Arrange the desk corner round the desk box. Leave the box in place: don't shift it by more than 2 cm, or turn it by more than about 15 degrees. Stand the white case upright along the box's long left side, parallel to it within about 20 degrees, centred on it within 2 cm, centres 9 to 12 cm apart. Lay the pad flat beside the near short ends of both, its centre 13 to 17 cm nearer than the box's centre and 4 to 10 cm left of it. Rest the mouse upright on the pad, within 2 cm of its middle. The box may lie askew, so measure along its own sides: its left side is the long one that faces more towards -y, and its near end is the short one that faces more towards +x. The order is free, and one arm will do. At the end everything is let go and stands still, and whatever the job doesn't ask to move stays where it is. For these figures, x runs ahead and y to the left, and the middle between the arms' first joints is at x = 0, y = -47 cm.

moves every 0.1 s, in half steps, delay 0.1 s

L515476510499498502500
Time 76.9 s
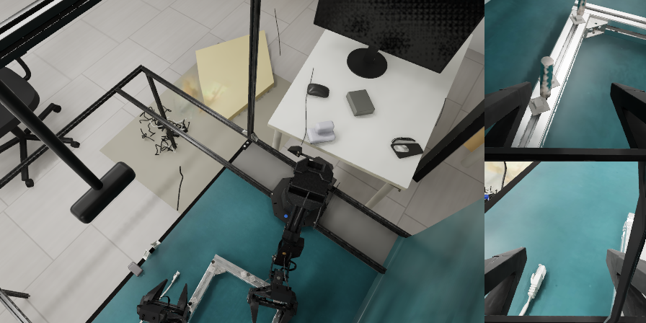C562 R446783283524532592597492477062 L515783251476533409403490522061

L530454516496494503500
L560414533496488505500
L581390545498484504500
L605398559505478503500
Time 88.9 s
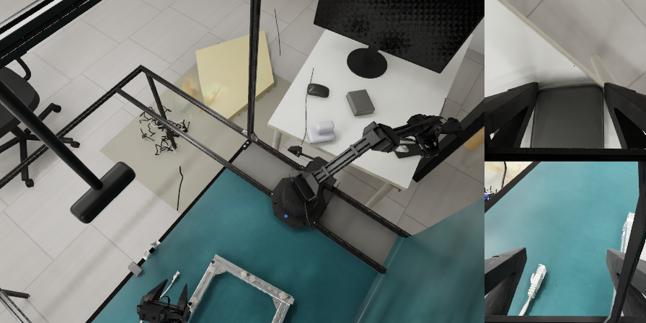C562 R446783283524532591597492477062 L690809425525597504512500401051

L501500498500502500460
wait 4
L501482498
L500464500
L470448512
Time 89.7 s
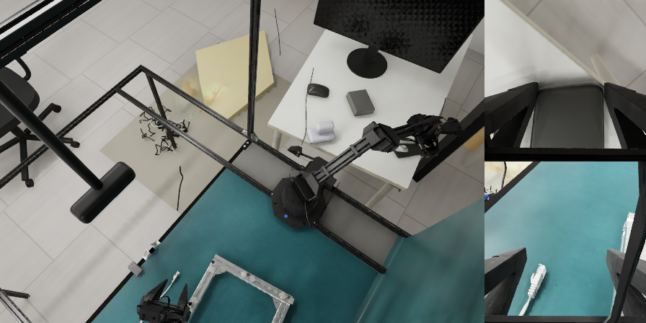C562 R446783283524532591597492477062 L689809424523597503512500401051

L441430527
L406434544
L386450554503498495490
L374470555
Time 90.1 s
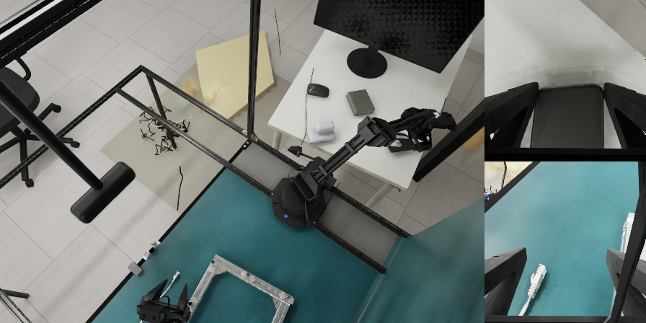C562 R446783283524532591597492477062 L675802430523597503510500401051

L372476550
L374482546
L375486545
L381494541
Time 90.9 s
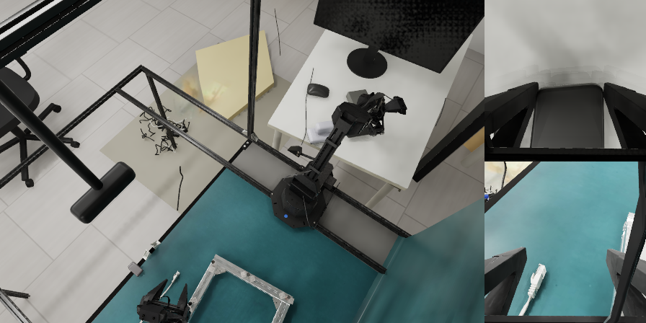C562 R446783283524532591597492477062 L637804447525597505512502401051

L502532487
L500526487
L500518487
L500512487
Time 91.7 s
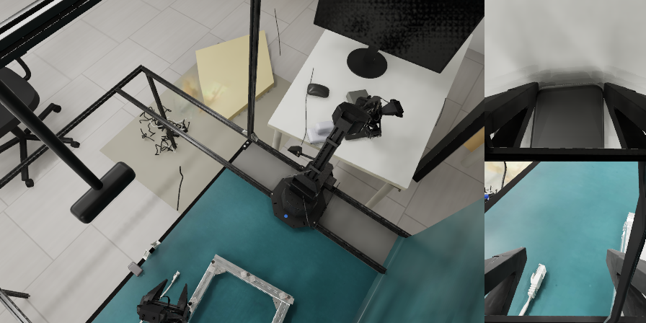C562 R446783283524532591597492477062 L637808446525597504512501401051

L502500496
hold
hold
hold
L502500501500500500514
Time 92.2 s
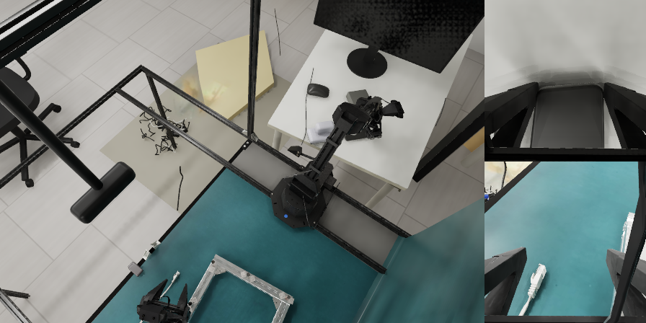C562 R446783283524532591597492477062 L637808445525597504511501401051

L502500501500500500513
L500500500500500500511
hold
hold
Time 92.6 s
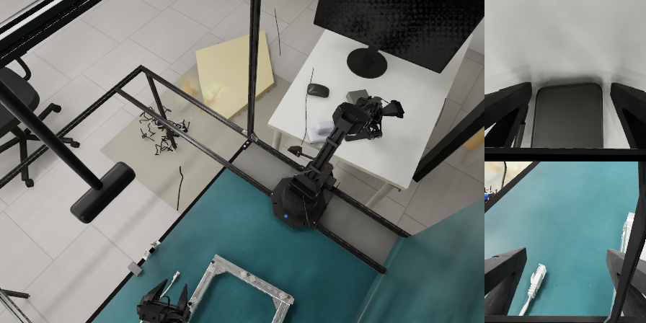C562 R446783283524532591597492477062 L637808445525597504511501401061

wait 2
L500476500
L500452500
L502392496
L508338497
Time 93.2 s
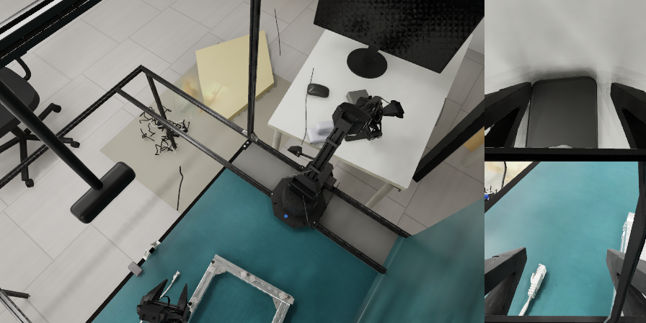C562 R446783283524532591597492477062 L636805444523597501511499401061

L511332448507496494500
L508356400505494494500
L502394355505496494500
L490424334503496495500
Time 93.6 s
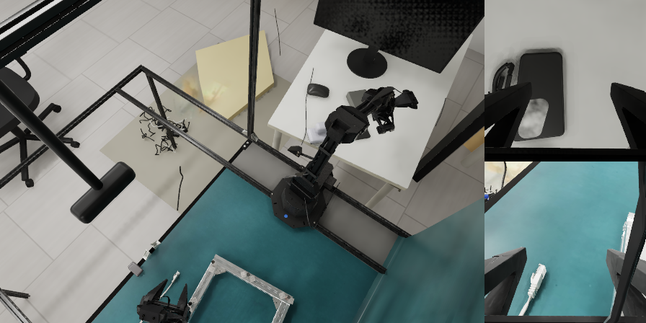C562 R446783283524532591597492477062 L638779429526597504516500401061

L474444331
L462456334
L447466337504504497500
L435474339504506497500
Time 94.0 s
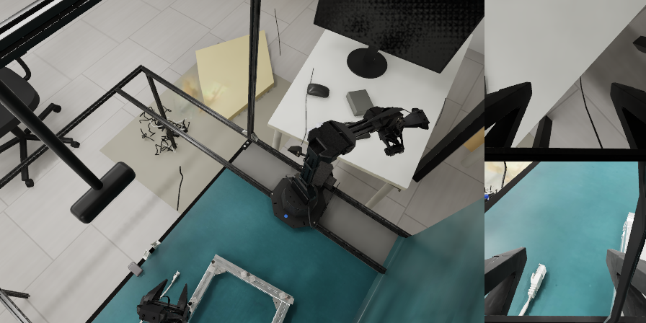C562 R446783283524532591597492477062 L633770402527596505517500402061

L423480344502512496500
L415484347503518499500
L415490347502532501500
L421496345502544501500
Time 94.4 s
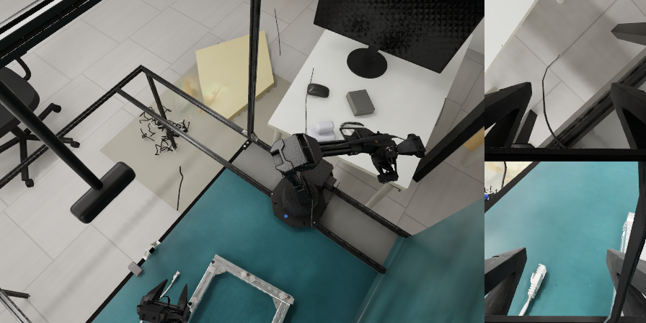C562 R446783283524532591597492477062 L619765370531595503507500400062

L434500340502562501500
L443504336503574504500
L436508337503582504500
L428510340503584504500
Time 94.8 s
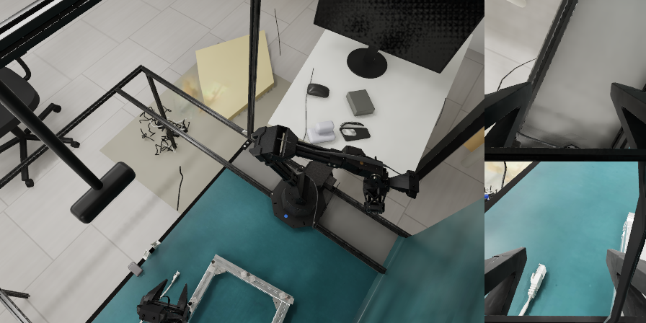C562 R446783283524532591597492477062 L607764340530595489465501406062

L408510353504586502500
L392510363505586503500
L374508383504586502500
L361510396505586503500
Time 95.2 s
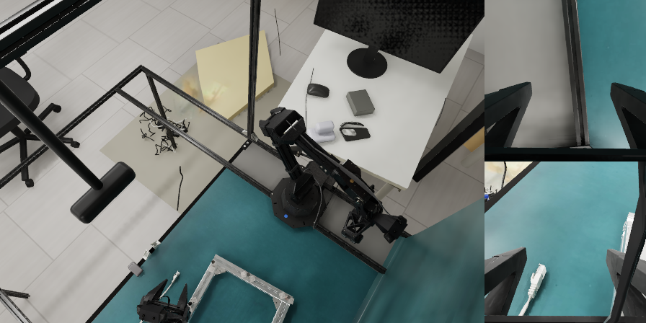C562 R446783283524532591597492477062 L588764315521595475421501438062

L347508421504586500500
L337510438504586500500
L331508464504586500500
L328510485505586498500
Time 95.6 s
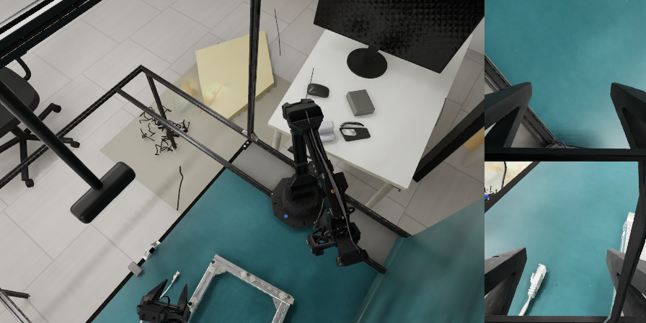C562 R446783283524532591597492477062 L563764304507595469402501481062

L328510512504586497500
L328510531504586497500
L337508558504586497500
L345508575502586496500
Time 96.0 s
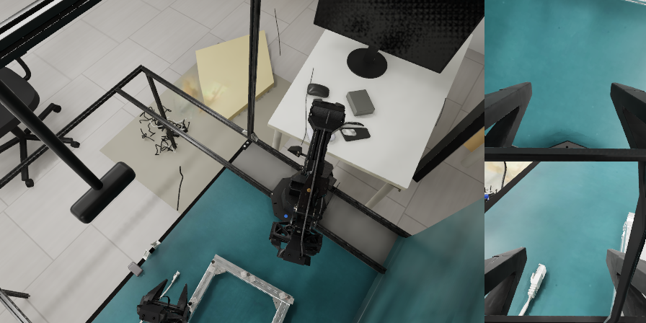C562 R446783283524532591597492477062 L532764307490595470406502535062

L358510599502586496500
L369510613502586496500
L389508631502584496500
L405508645500584496500
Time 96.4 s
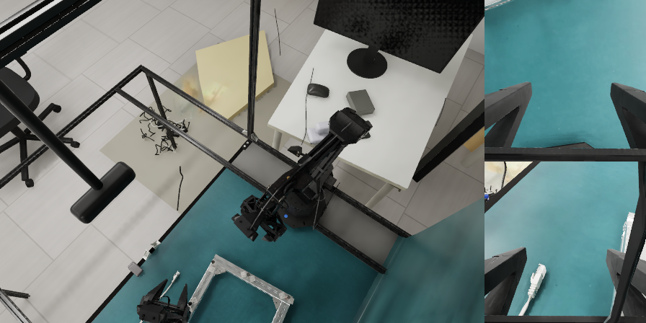C562 R446783283524532591597492477062 L504764329475595481443502582062

L428508656500584496500
L444508664499586497500
L470508670497586496500
L488508674497586496500
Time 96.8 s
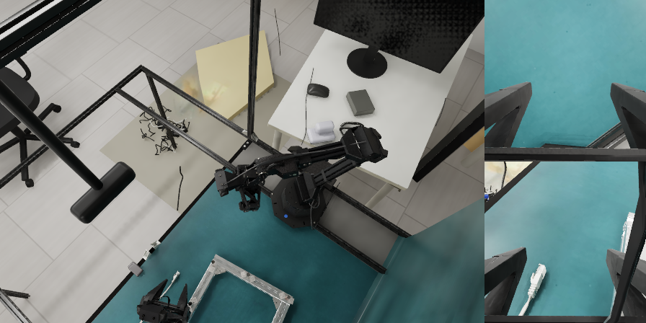C562 R446783283524532591597492477062 L494764354469595494487502599062

L518510672497586496500
L535508669497584496500
L561506660496584498500
L577506654496586498500
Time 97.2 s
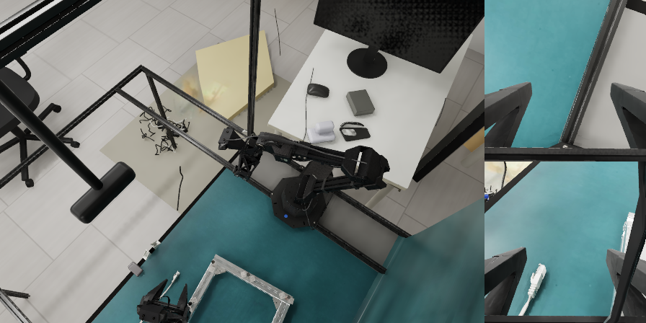C562 R446783283524532591597492477062 L500765389471595512546503589062

L600504640498586499500
L614504629497586501500
L630504617499588502500
L639504608499592502500
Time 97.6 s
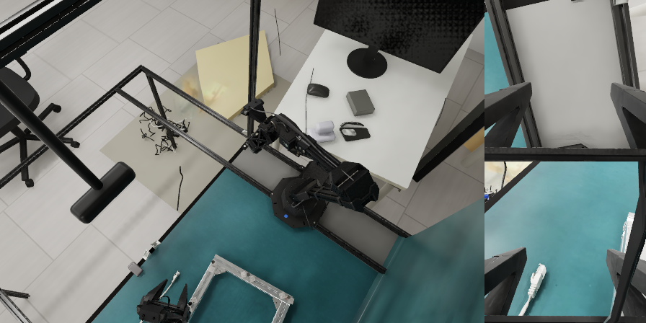C562 R446783283524532591597492477062 L521765412481595525585503553062

L634508614501598503500
L624510625505602503500
L613512640513604502500
L606514650516604499500
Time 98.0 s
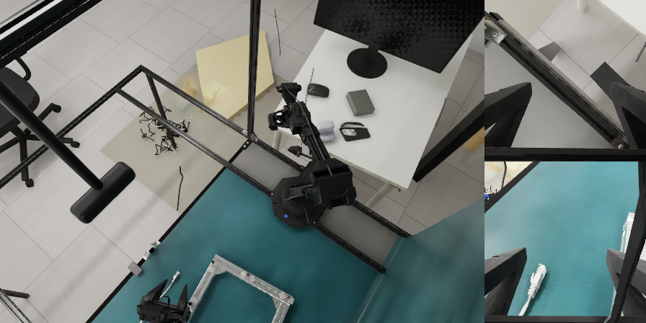C562 R446783283524532591597492477062 L544767431499594534599505491062

L598516653516600494500
L595518654516596490500
L594518657516594485500
L593516659515592483500
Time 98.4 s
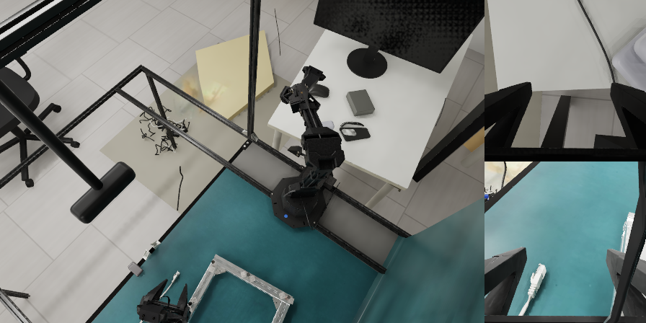C562 R446783283524532591597492477062 L559770454522591536579505438062

L589510662513586482500
L586508665510582478500
L576506658508574479500
L564504650505568480500
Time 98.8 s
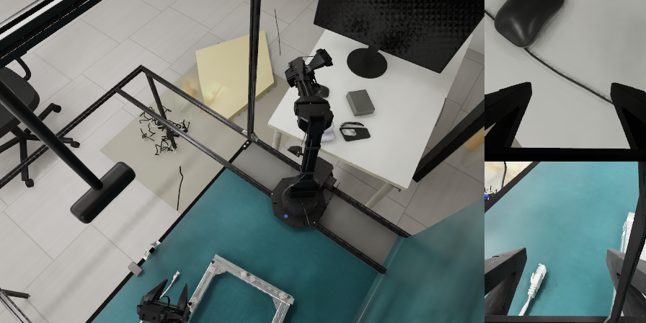C562 R446783283524532591597492477062 L574774485550584520530505405062

L551504626504556482500
L542508604503548484500
L532534568504540486500
L527558537503536488500
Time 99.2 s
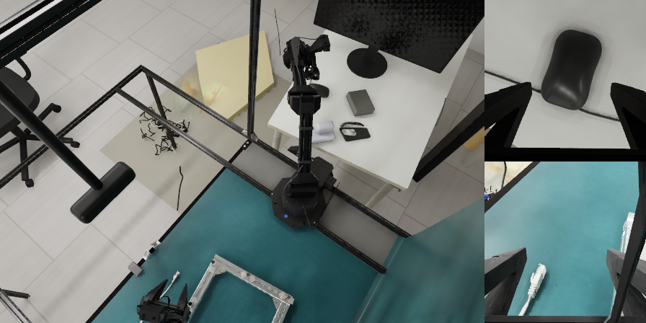C562 R446783283524532591597492477062 L580779505561579503501503400062

L518564518503522493500
L511558510504510495500
L507524508506504496500
L507506503
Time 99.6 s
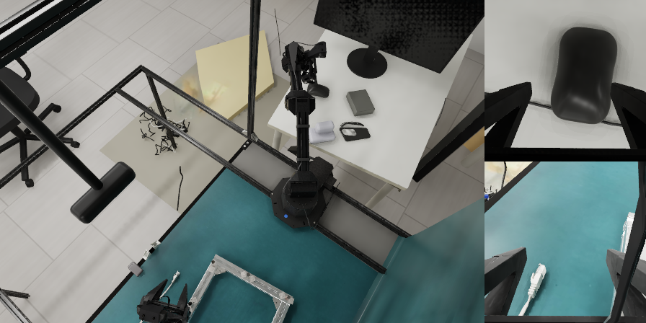C562 R446783283524532591597492477062 L582791507563578498492504400062

L507494499
L507492499
L507488499
L504486500
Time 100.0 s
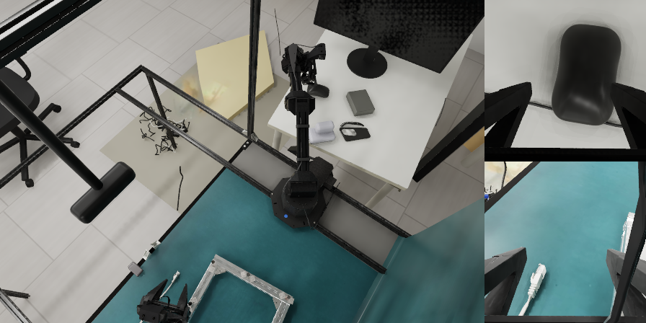C562 R446783283524532591597492477062 L582792507563578498492504400062

L504486500
L504486500
L502488501
L502490501
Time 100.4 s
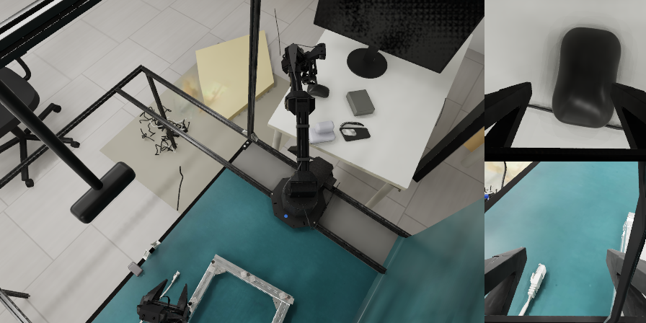C562 R446783283524532591597492477062 L583792507564577498492504400062

L502490501
L499490502
L499490502
L499492502
L499496502
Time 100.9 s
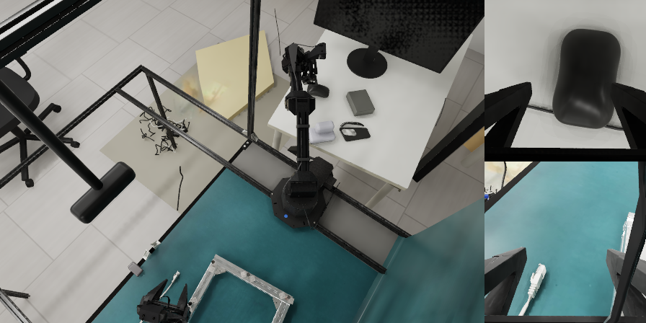C562 R446783283524532591597492477062 L583791507564577498492505400062

L499496502
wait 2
L511510492497504501500
L521522483496508500500
L529540476493514501500
L533556472490516502500
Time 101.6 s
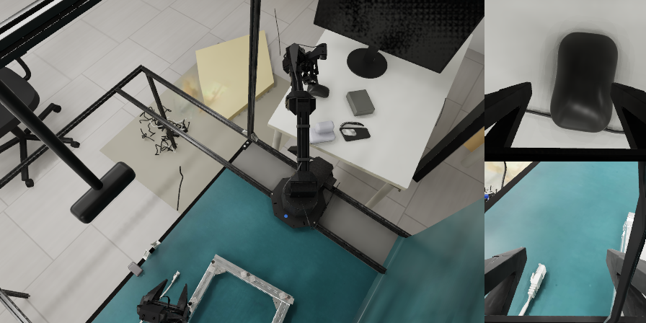C562 R446783283524532591597492477062 L585791506564577496488505401062

L522560477490512502500
L510564485493506501500
L498558490493502501500
L494554493493500501500
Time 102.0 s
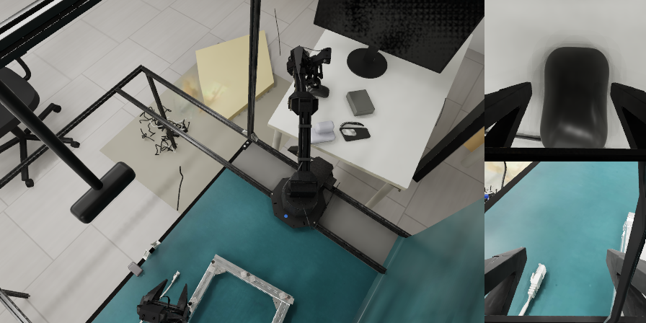C562 R446783283524532591597492477062 L589796504563577492482504402062

L495552491493500501500
L494550493
L494546493493498501500
L495540491493498501500
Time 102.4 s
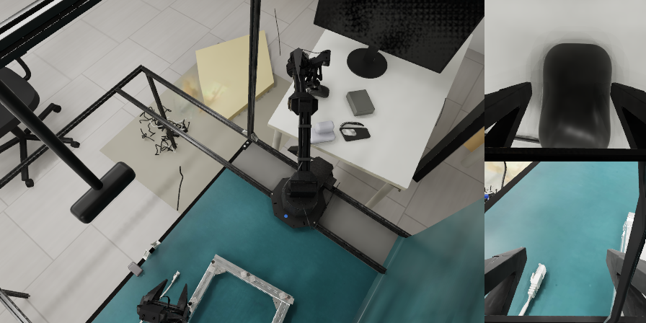C562 R446783283524532591597492477062 L589798504563577492482504402062

L495536491493500501500
L495532491493500501500
L495532491493500501500
L496530494
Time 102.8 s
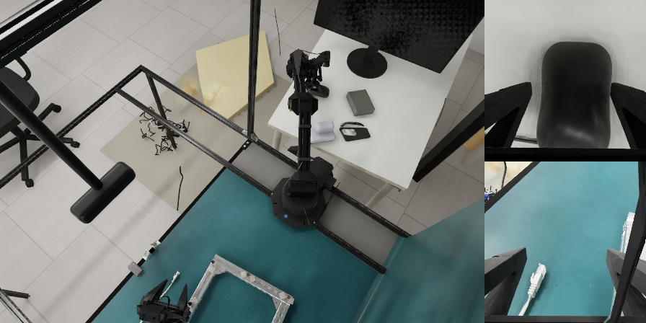C562 R446783283524532591597492477062 L589800503563577491483503402062

L495524496
L496514498
L496508498
hold
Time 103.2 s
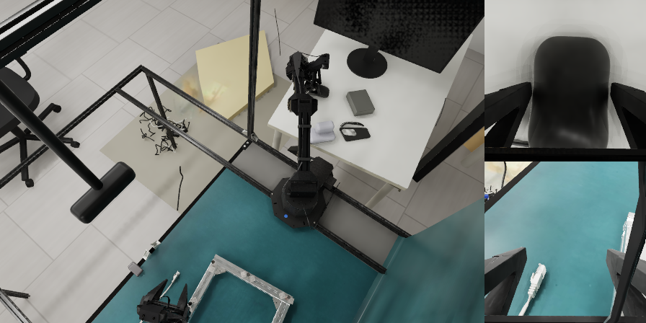C562 R446783283524532591597492477062 L588803503563577489482501402062

hold
hold
L499498502500500500460
L499498502502500501460
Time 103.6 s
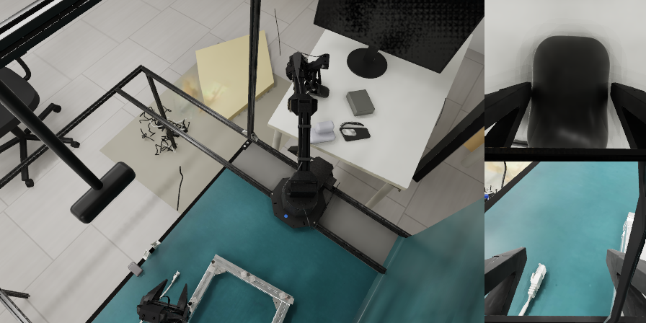C562 R446783283524532591597492477062 L588803502563577489482501402059

L499498502502500501460
L498500499500500500460
L498500499500500500460
hold
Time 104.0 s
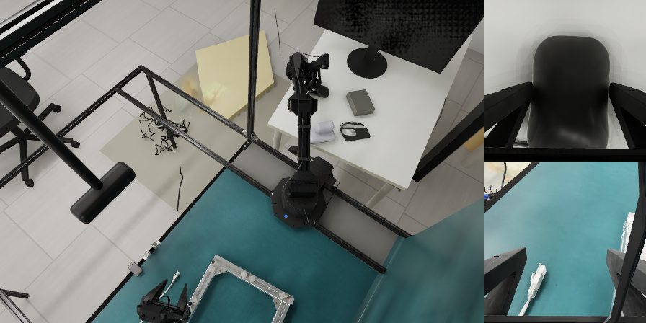C562 R446783283524532591597492477062 L588803502563577489482501402059

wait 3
L500480500
L500462500
L503418495500498500490
L509374491
L529370463507496499490
L549400430505496498490
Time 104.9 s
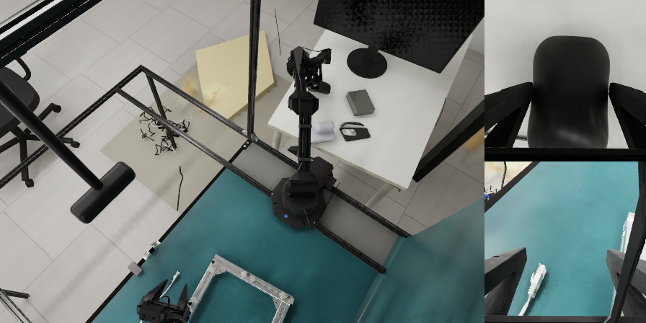C562 R446783283524532591597492477062 L588793500562577489484499401059

L570436403504494500490
L586456384
L590472375504498497490
L589482372502496496490
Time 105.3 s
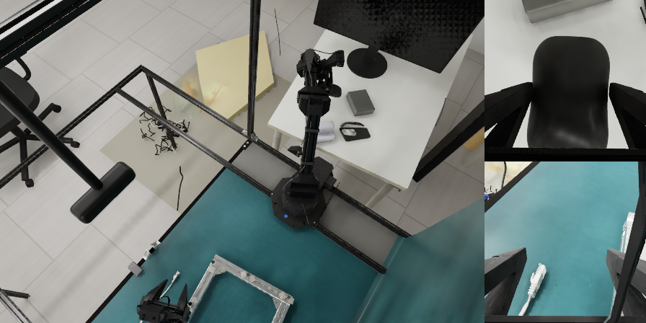C562 R446783283524532591597492477062 L600783481562578492488500401059

L584490374501494498490
L581496375501494498490
L582506373499494497490
L582516373499494497490
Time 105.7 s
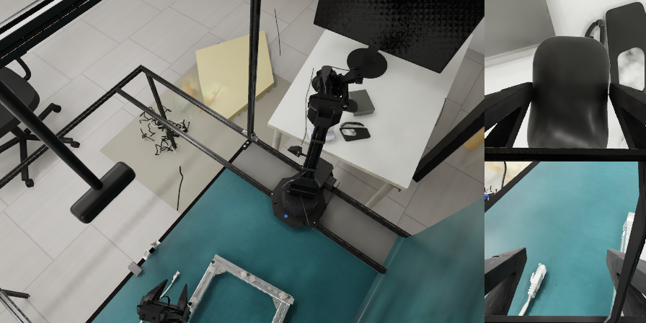C562 R446783283524532591597492477062 L612782462563578496491502400059

L566548398
L551576420498496499490
L528584456
L512578479
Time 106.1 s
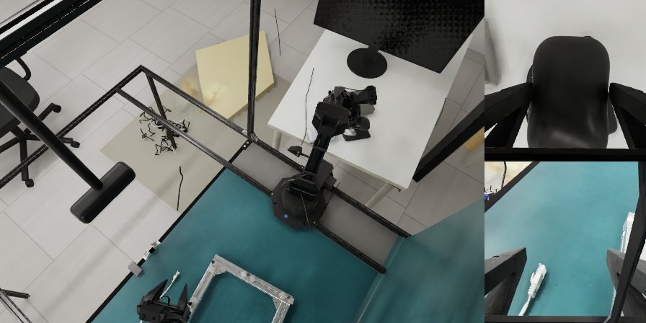C562 R446783283524532591597492477062 L622789446563577498493503400059

L506564492493498501490
L505550494493498501490
L504532491
L504522491
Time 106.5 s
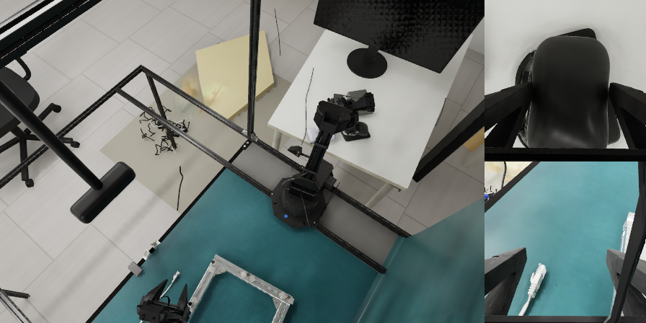C562 R446783283524532591597492477062 L622797445563577500495503400059

L504520491
L504518491
L504518491
L504518491
L504512491
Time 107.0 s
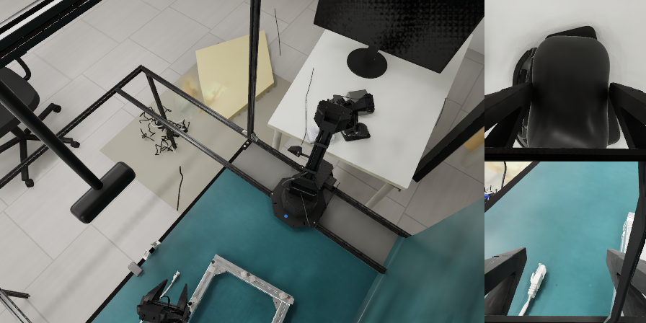C562 R446783283524532591597492477062 L622799445563578499496502400059

L505506494
L504504497
hold
hold
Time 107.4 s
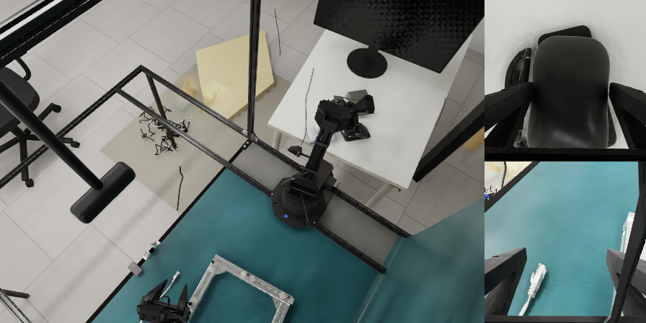C562 R446783283524532591597492477062 L623800444563578497495501400059

hold
hold
L499498502501500498514
hold
hold
